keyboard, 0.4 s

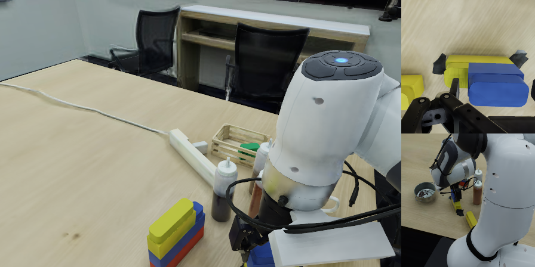R 138 416 240, -1 100 0, -99 -1 -12, 85. Camera 494, 3 56 83, 100 -5 0

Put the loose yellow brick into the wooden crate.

> d15 r52 w6 q15
